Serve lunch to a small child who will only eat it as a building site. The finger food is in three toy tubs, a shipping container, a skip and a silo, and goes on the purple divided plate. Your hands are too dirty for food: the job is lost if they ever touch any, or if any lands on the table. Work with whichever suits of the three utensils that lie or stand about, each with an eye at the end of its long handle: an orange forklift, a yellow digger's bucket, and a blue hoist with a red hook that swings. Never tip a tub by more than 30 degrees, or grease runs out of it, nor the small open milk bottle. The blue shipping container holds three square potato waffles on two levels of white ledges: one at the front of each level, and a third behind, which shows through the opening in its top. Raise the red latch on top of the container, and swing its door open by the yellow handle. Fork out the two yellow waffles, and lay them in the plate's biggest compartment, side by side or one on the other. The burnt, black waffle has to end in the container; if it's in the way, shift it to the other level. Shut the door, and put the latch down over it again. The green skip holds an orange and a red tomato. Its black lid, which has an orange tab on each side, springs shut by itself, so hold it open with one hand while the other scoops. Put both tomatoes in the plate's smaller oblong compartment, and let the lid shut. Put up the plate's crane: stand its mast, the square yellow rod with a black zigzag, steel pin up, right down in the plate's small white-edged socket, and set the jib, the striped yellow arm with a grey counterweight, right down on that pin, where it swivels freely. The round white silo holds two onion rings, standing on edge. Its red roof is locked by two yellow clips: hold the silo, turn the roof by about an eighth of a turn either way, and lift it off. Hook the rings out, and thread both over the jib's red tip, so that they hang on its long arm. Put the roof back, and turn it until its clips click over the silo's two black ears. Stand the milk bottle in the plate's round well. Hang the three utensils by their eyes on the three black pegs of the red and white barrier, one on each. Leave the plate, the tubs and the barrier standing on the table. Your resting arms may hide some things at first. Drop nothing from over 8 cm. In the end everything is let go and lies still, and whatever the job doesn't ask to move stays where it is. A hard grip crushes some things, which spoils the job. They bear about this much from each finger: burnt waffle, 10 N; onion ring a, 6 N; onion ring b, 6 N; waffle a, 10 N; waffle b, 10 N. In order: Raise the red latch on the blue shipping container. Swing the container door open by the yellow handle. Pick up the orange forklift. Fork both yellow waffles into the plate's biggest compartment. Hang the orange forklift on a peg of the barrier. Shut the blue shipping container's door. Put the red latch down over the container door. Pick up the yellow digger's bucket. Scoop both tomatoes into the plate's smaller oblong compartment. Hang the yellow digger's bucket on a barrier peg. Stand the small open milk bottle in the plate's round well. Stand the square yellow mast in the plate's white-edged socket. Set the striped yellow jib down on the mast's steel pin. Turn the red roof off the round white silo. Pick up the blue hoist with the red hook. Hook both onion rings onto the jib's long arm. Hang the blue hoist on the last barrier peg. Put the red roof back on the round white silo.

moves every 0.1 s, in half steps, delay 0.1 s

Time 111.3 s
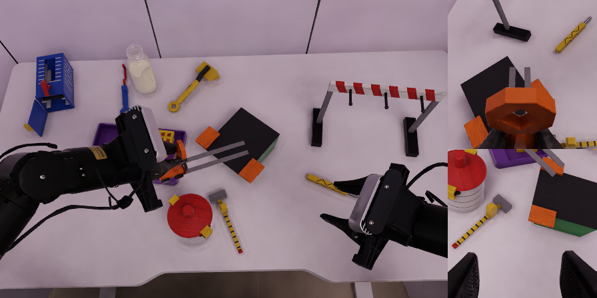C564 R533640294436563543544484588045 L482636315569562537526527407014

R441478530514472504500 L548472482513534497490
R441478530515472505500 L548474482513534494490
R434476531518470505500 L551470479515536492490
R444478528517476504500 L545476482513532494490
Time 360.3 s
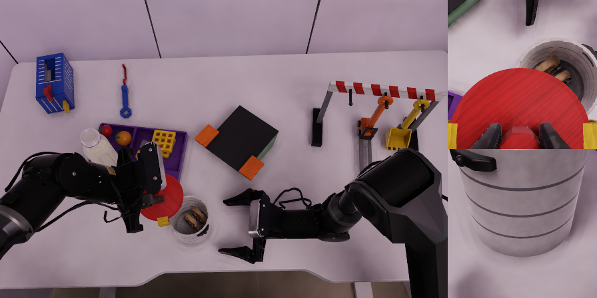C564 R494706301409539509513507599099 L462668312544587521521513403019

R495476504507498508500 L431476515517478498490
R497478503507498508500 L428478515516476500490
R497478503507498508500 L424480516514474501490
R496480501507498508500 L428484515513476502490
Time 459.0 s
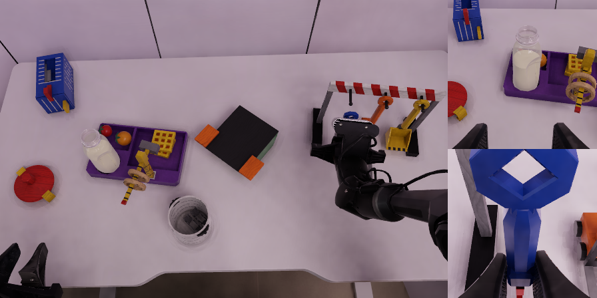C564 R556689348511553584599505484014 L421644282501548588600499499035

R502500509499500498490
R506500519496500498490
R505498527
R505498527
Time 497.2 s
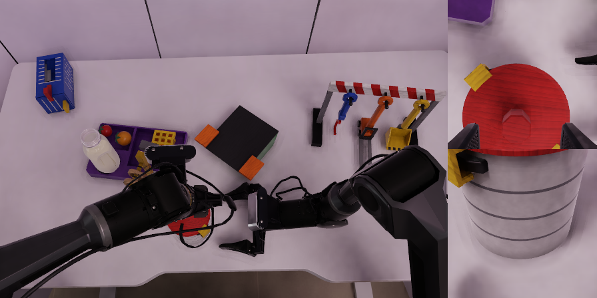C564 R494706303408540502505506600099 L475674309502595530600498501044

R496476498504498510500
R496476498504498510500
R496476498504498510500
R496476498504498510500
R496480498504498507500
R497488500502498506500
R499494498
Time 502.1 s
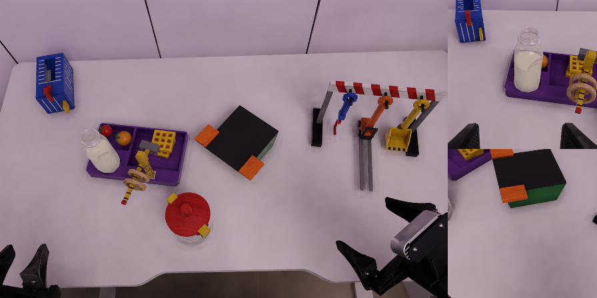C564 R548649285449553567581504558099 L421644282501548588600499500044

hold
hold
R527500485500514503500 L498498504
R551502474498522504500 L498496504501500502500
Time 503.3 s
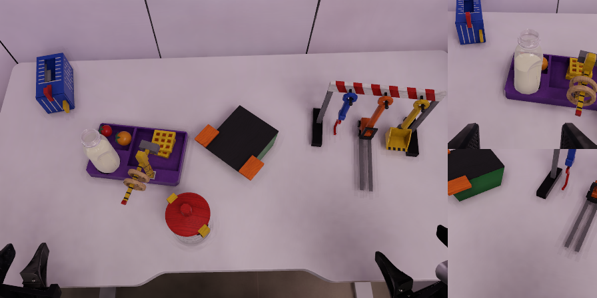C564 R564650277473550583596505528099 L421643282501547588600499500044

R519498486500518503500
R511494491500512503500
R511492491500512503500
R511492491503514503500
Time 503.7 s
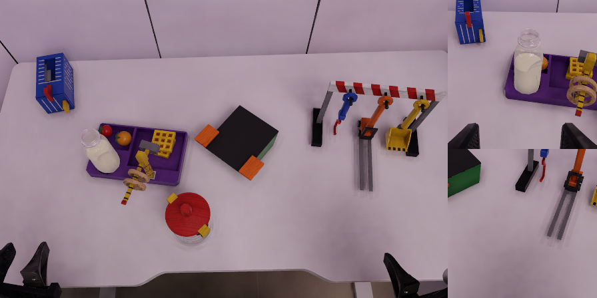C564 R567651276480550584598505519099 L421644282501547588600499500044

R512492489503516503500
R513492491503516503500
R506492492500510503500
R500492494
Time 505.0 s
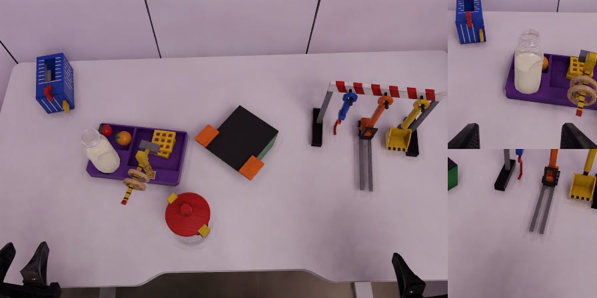C564 R569650275489549586599506510099 L421644282500547588600499500044

R496496498
hold
hold
hold
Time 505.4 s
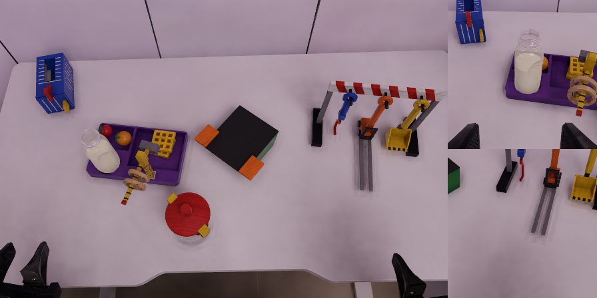C564 R569650275488549586599506510099 L421644282500547588600499500044

hold
hold
hold
hold
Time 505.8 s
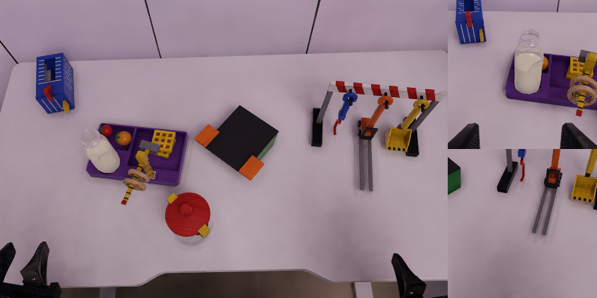C564 R569650274488549586599507510099 L421644282500547588600499500044

hold
hold
hold
hold
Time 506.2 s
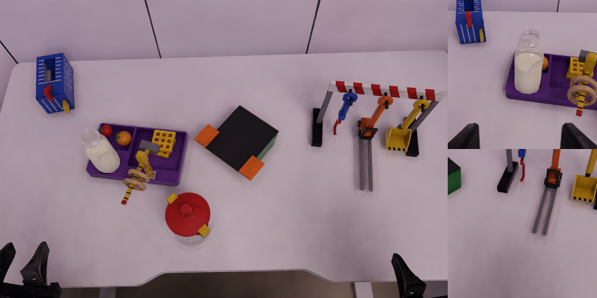C564 R569650274488549586599507510099 L421644282500547588600499500044

hold
hold
hold
hold
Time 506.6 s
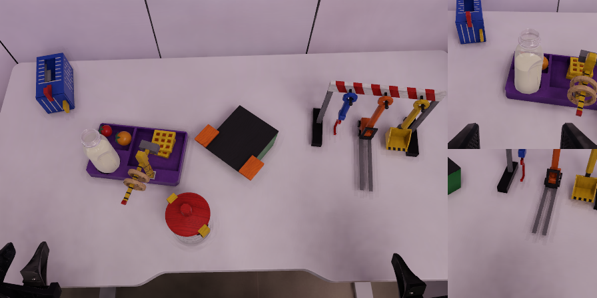C564 R569650274488549586599507510099 L421644282500547588600499500044

done
